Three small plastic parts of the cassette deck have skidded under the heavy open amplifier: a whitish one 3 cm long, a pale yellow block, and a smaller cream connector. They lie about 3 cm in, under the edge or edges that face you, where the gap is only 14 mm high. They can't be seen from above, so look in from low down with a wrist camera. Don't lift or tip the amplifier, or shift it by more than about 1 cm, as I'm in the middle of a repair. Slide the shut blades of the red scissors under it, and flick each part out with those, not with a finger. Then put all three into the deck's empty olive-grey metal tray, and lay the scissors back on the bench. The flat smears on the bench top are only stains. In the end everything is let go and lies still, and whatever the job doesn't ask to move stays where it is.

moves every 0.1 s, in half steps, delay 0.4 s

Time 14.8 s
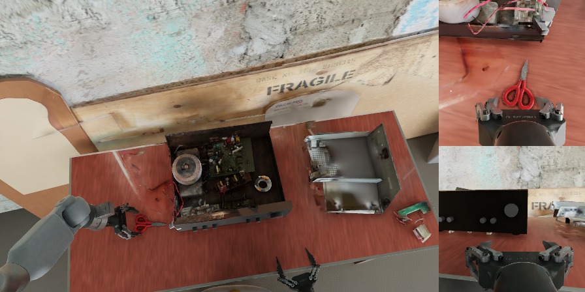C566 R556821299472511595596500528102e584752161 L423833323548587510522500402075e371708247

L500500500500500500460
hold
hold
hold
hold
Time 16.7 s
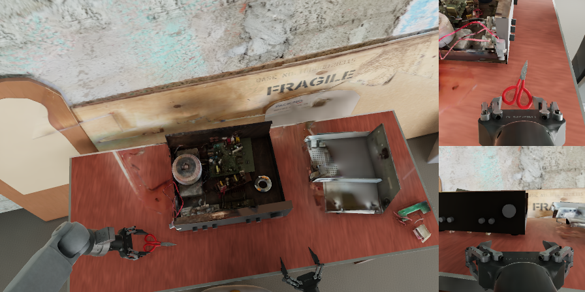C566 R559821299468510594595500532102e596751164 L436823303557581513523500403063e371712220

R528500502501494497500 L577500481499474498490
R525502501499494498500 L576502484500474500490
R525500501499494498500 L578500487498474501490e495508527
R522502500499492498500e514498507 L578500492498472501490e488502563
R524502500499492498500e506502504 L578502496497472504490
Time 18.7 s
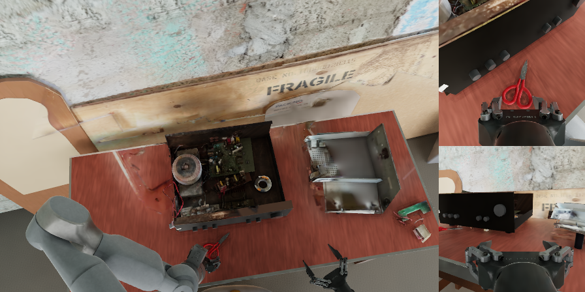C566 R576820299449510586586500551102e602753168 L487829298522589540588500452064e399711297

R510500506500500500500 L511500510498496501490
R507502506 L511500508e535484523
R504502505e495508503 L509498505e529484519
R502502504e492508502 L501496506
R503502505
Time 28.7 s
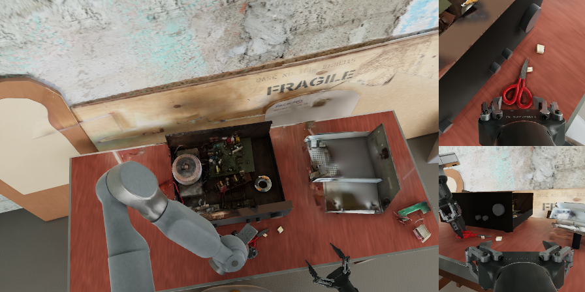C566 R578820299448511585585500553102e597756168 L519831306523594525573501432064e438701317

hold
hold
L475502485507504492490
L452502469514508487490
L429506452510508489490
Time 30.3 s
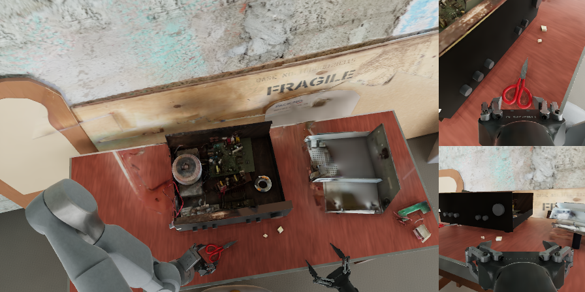C566 R578820299448511585585500553102e597756168 L487827296541584536566500425064e406693300

L429504496489476510490
L430506493487472510490e468482455
L438506492485470511490e470490459
L443508492485468510490
L462508498488474508490
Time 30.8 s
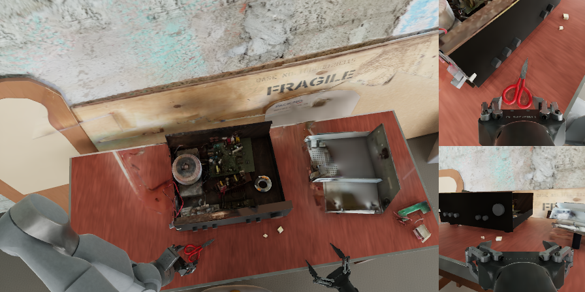C566 R578820299448511585585500553102e597756168 L469827296532587536575500434064e396686289

L472512502490480507490
L495514513495486503490
L513518523498490501490
L525512530500482500490
L531504534502474499490
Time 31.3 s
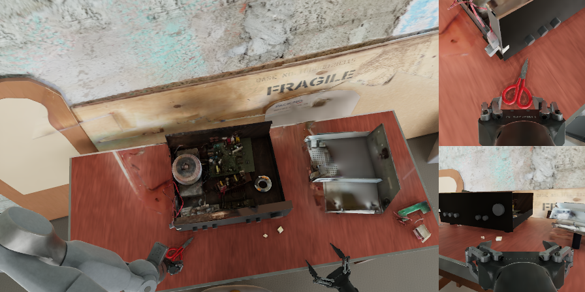C566 R578820299448511585585500553102e597756168 L455830293516594531589500455064e391684282

L536500534502472499490
L538502533500472500490
L539502535500472500490
L537500536502472499490e524542533
L537500536502472499490e526540532
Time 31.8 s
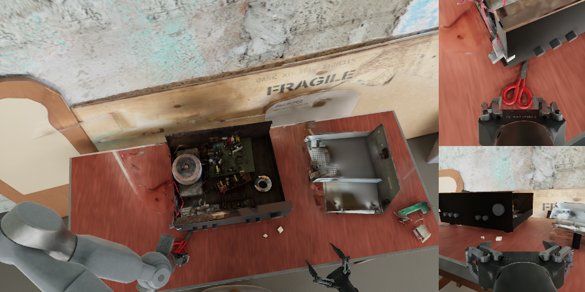C566 R578820299448511585585500553102e597756168 L459832299509594531596500472064e392691287

L537502536500470500490
L539500521500488500490
L536500505500506500490
L533502495498514501490
L534502497498516501490
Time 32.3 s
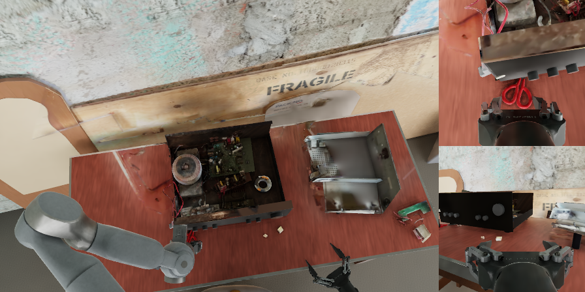C566 R578820299448511585585500553102e597756168 L467832307500595532600500499064e399700296

L535502499497514499490
L534502497497512499490
L535502499498514501490e539490526
L536502496498518501490e541486527
L533500500500520500490
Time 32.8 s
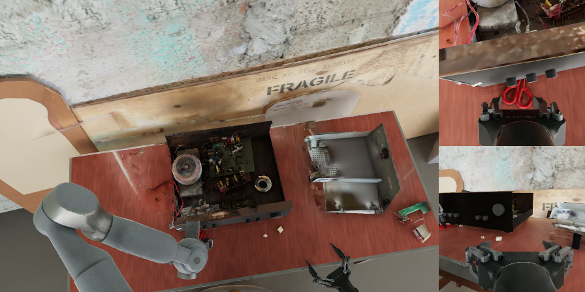C566 R578820299448511585585500553102e597756168 L477832308502595532600500493064e406702302

L530502497498520501490
L534500497498522501490
L539500497500526500490
L539498499502530499490
L537500498503532501490
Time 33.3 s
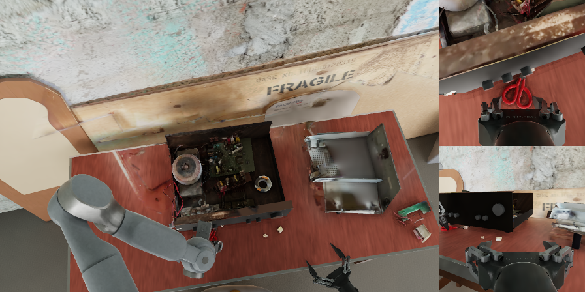C566 R578820299448511585585500553102e597756168 L486832307507595529598500479064e414701307

L535502499501526502490
L538502495500520500490
L541498494502512499490
L541500487
L537502480
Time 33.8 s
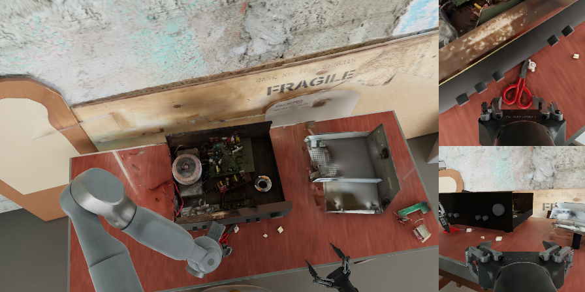C566 R578820299448511585585500553102e597756168 L495832305513596526589500455064e421699311

L531502481
L524500484
L500484487
L481470487
L481476493
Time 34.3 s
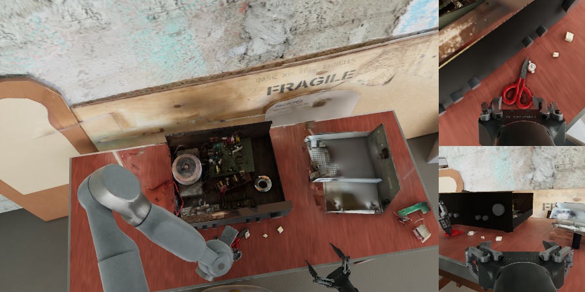C566 R578820299448511585585500553102e597756168 L504832302515595526586500449064e429700314

L491494495
hold
hold
hold
L478496495505514497490
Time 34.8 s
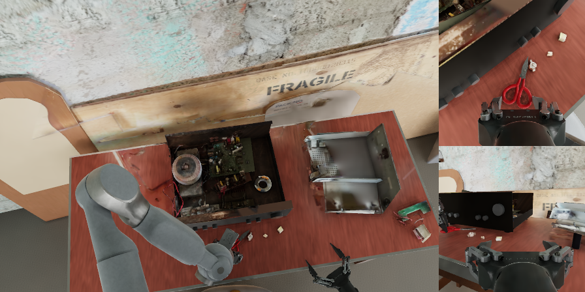C566 R578820299448511585585500553102e597756168 L504828300516595526586500449064e428698313

L461490492512528492490
L440488482511532490490
L437488479511532490490
L430490478509528491490
L429490476509526491490
L424494480507520492490e422464433
L424496479504514494490e427468430
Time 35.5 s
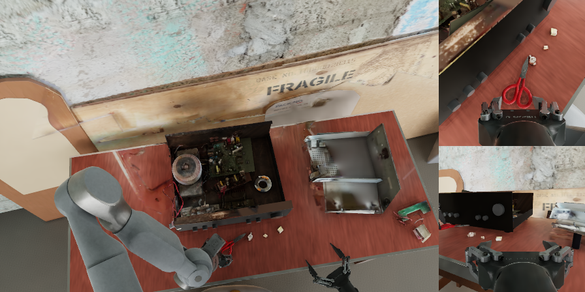C566 R578820299448511585585500553102e597756168 L497826299527591530574500433064e419692308

L422500486501508497490
L425502491
L426508506497498508490
L433510512494496512490
L456506514497498508490e494482483
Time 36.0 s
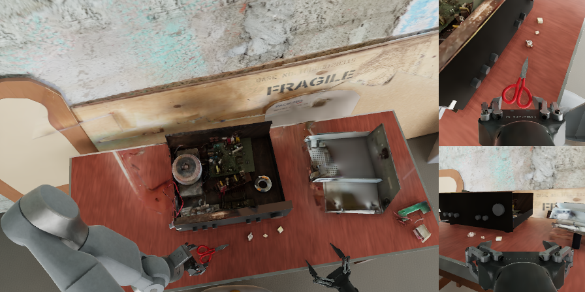C566 R578820299448511585585500553102e597756168 L480824294541587528559499419064e402682293

L471512518494496512490e500494496
L478518524493494512490
L487516528494498510490
L488512517496500506490
L497512512
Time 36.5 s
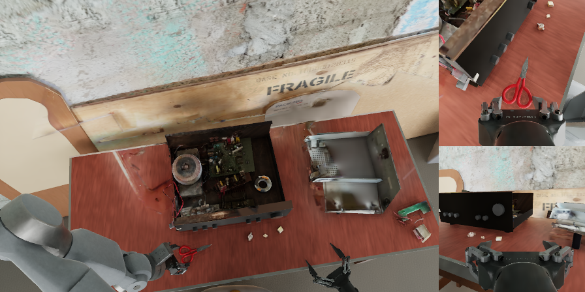C566 R578820299448511585585500553102e597756168 L465826294535590525560499420063e398675286

L502516504
L504516503
L504514505
L504516505
L503516505
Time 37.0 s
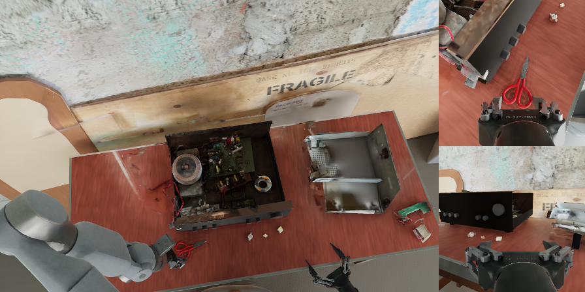C566 R578820299448511585585500553102e597756168 L462829298529593522562500421063e400676289

L502510504
L502504504
L502500504
hold
hold
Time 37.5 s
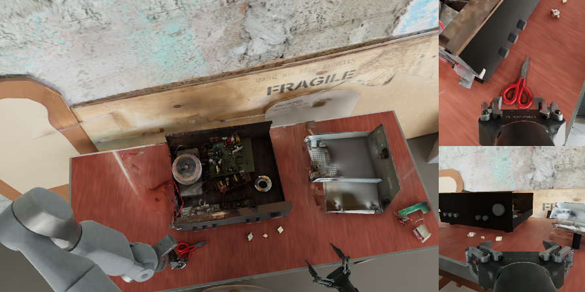C566 R578820299448511585585500553102e597756168 L463833298529593522562500421063e401680291

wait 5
R501500502500500500460 L500500500500500500518
R500500500500500500460 L500500500498500501518
R500500500500500500460 L500500500498500501516
R500500500500500500468 L498500501500498500505
R500500500500500500480
R500500500500500500490
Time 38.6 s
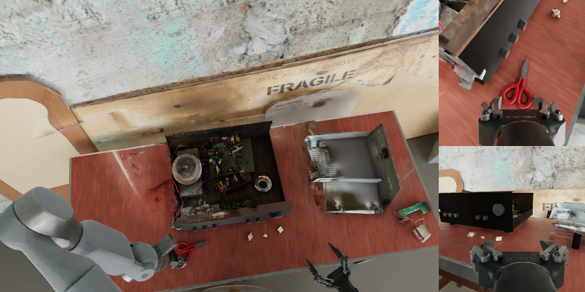C566 R578820299448511585585500553083e597756168 L463833299529593522561500421070e401680292

hold
hold
hold
hold
L493472499502502499500
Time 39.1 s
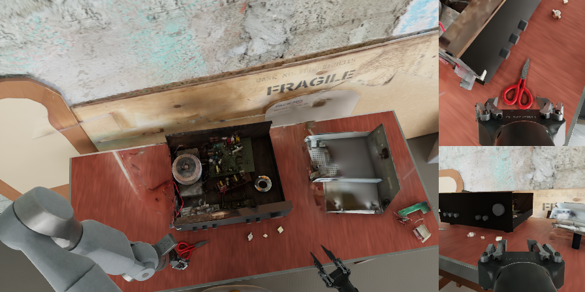C566 R578820299448511585585500553042e597756168 L463833299529593523562500421080e401679291

L482444500502504499500
L485450501
R488502508493498494500e485502496 L470460507504508494500
R476502516486496489500e490496494 L455458512508512489500e476450430
R474492519485496487500 L436456524511510490500e478450426
R481492511492496493500 L459474517506506495500
R481492511491494491500 L459472521506502495500
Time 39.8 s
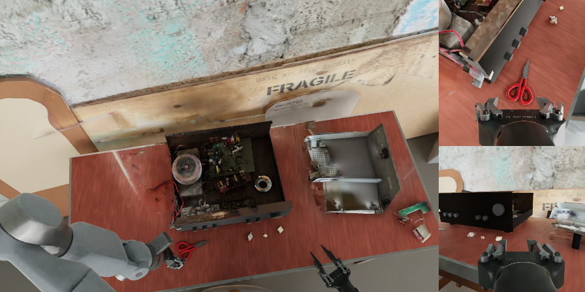C566 R577821299447513584585500553041e597756168 L460824299531592522559500420080e399670284

R477502513485494487500 L459456521506504490500
R471492518485492487500 L445448528509502491500
R479494512490496494500 L461468521507502497500
R476494511489496492500 L467464520506496495500
R473502513485494487500 L469448523506494490500e503470450
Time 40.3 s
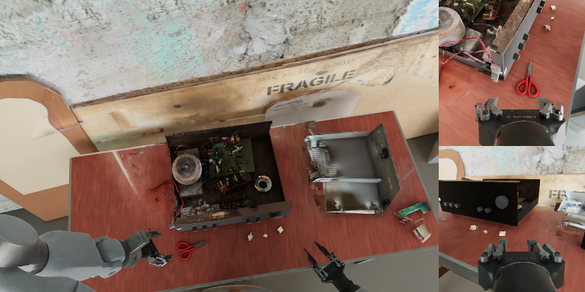C566 R572822303446528580583499556041e598755167 L450815302541588525553499415080e396660271

R468492517485492487500 L459438530509492491500
R478492515492494493500 L473460522507494497500
R478492515492494493500 L477458517505490497500
R476502514485494487500 L481442520506484493500
R469492519485494487500 L480436523506484493500
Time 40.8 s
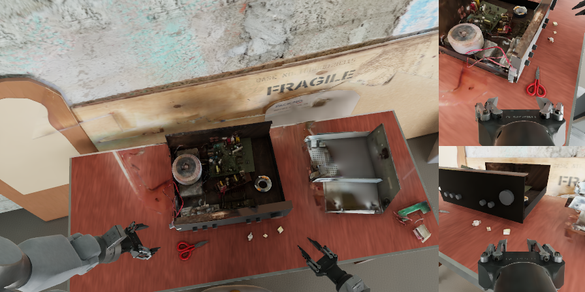C566 R566822306447544572580499560041e602754169 L442803306547583531555499417080e398652260

R476490514492494493500 L486458513505488496500
R481492511495494494500 L489464510504490498500
R486502509492496493500 L492464506502490499500
R484496512493496494500 L490466507502492499500
R486496509494498496500 L493474503500494500500e512486470
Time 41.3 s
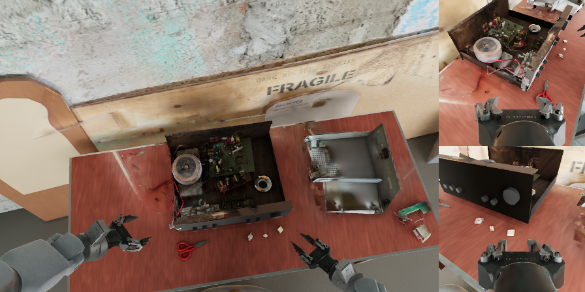C566 R561822309448557564577499563041e608756174 L436790312547579540564500423080e402644250

R490496507496498495500 L493478503500494500500e510488473
R491498504 L495480504
R494498505498498496500 L495486503500496500500
R495500503 L495488503
R494498505498498496500 L496488500
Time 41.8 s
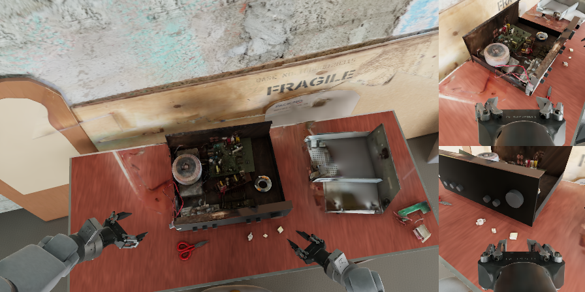C566 R558822311450563559576500565041e611759179 L434783313545577544570500429080e405640244

R495500503e518500516 L495488503501498502500
R495498504497498499500e518500516 L495488503501496502500
R496500502 L496492502
R496498502
hold
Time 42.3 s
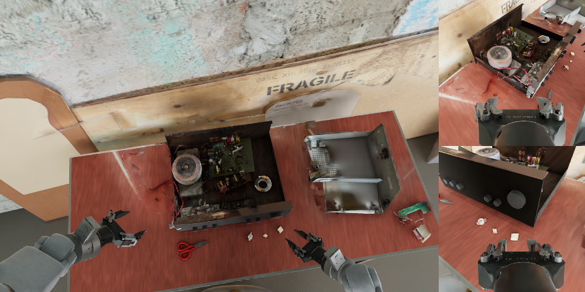C566 R556822312451566557575499566041e613761181 L433779314544577546572500430080e408638241

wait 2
R488516508
R481528516
R482532517
R484526514
R488522512
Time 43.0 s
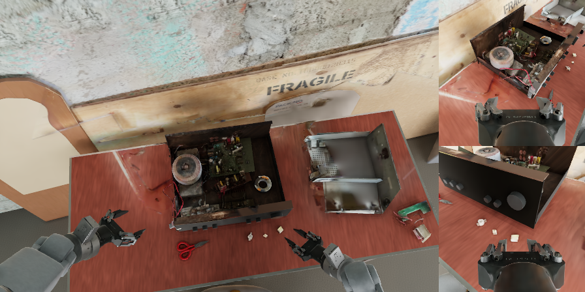C566 R555822313450567556575500567041e615761184 L433778314543577546573500431080e409637239

R492520511
R495516509
R495512509e505504511
R497510508e507504510
R496510506
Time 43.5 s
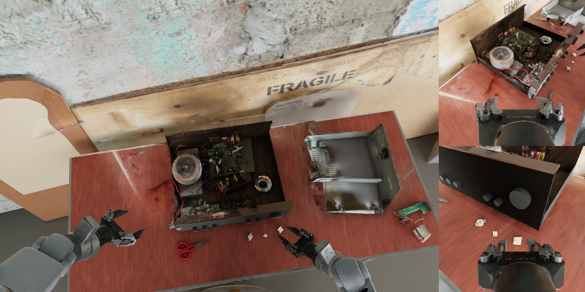C566 R551828316450567555574500567041e614766188 L433778314543577546573500431080e409637239

R498510505
R499510507
R501508506
R500504504
hold
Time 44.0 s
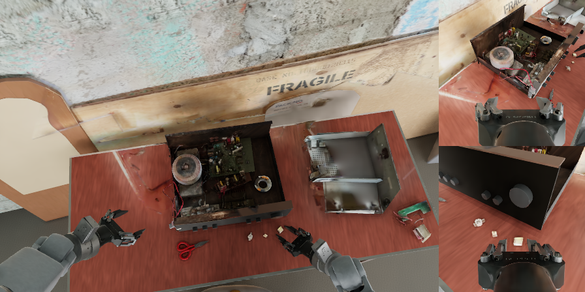C566 R550831317450567555574500567041e614768190 L433778314543577546573500431080e409637239

hold
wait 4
R500500500499500498460
R500500500499500498460
R500498500500500500472
R500500500500500500483
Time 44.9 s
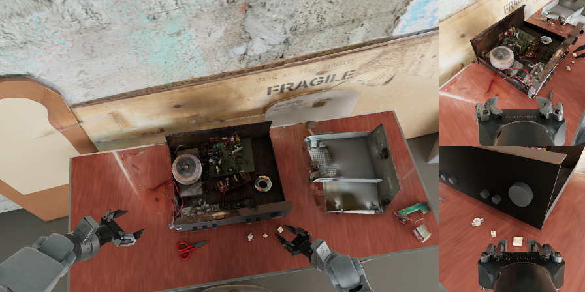C566 R549832318450567556575500567041e614768190 L433778314543577546573500431080e409637239

R500500500500500500483
R500500500500500500483
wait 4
R514468496
R527436492500498500490
R557424508502490499490
R580430524501486497490
R598432538500486496490
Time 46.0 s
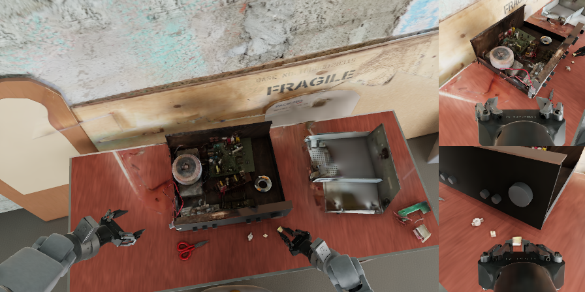C566 R550831318451567555575500566018e615768191 L433778314543577546573500431080e409637239

R597432541498486496490
R597434545497484495490e581444568
R594434549497484493490e582434574
R587436554497486488490
R579438560497488488490
